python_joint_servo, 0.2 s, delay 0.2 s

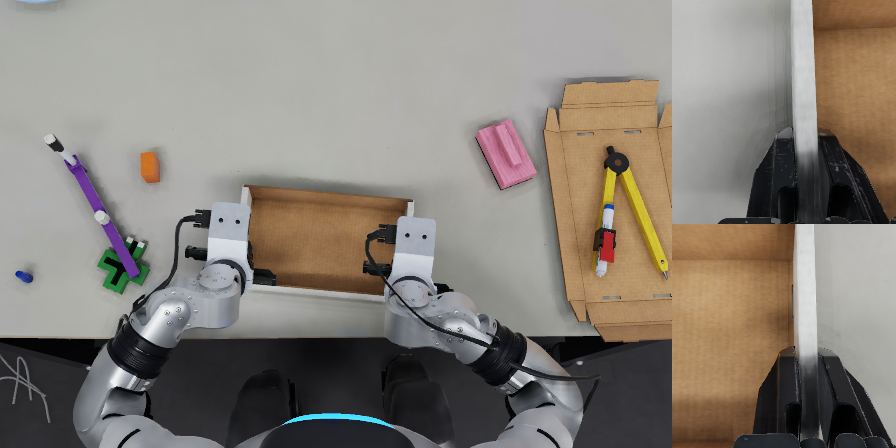R joints -29 -30 41 -25 102 35 -89, 281 -82 34, 60 -4 -80, -6 -100 0, 9. L joints -21 43 -19 -21 -103 59 71, 295 142 28, 58 -2 -81, -6 -100 -2, 9. Camera 60 6 938, 28 1 -96, 3 -100 0
right.servo_j([-0.510, -0.529, 0.709, -0.431, 1.781, 0.603, -1.555])
right.gripper.move(0.009)
left.servo_j([-0.373, 0.757, -0.333, -0.372, -1.803, 1.021, 1.240])
left.gripper.move(0.009)

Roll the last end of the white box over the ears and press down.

right.servo_j([-0.598, -0.579, 0.679, -0.280, 1.803, 0.653, -1.414])
right.gripper.move(0.000)
left.servo_j([-0.499, 0.683, -0.385, -0.219, -1.753, 1.020, 1.209])
left.gripper.move(0.000)
